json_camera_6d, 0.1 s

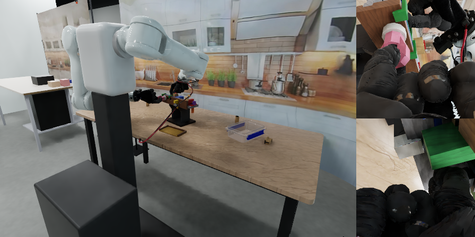R -46 -156 1379, -54 83 10, 2 13 -99, 0, tips 6 -142 186, -3 -153 183, 6 -121 124, 17 -127 123, 27 -118 106. L -121 -123 1319, 79 14 60, 61 -3 -79, 7, tips 5 126 192, -6 148 196, 3 115 136, 20 117 137, 34 114 113. Camera 485, 0 -94 -34
{"right": {"position": [-0.046, -0.156, 1.379], "rotation": [0.839, 0.536, 0.092, 0.025, 0.132, -0.991], "gripper": 0.000, "thumb": [0.006, -0.142, 0.186], "index": [-0.003, -0.153, 0.183], "middle": [0.006, -0.121, 0.124], "ring": [0.017, -0.127, 0.123], "little": [0.027, -0.118, 0.106]}, "left": {"position": [-0.121, -0.123, 1.319], "rotation": [0.095, -0.990, 0.109, 0.607, -0.029, -0.794], "gripper": 0.007, "thumb": [0.005, 0.126, 0.192], "index": [-0.006, 0.148, 0.196], "middle": [0.003, 0.115, 0.136], "ring": [0.020, 0.117, 0.137], "little": [0.034, 0.114, 0.113]}}

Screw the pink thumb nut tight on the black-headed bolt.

{"right": {"position": [-0.046, -0.155, 1.379], "rotation": [0.840, 0.535, 0.093, 0.026, 0.131, -0.991], "gripper": 0.000, "thumb": [0.006, -0.142, 0.186], "index": [-0.003, -0.153, 0.184], "middle": [0.006, -0.121, 0.123], "ring": [0.017, -0.127, 0.123], "little": [0.027, -0.118, 0.106]}, "left": {"position": [-0.120, -0.121, 1.320], "rotation": [0.137, -0.988, 0.070, 0.621, 0.031, -0.783], "gripper": 0.000, "thumb": [0.004, 0.126, 0.192], "index": [-0.006, 0.149, 0.196], "middle": [0.003, 0.115, 0.136], "ring": [0.020, 0.117, 0.137], "little": [0.033, 0.114, 0.113]}}
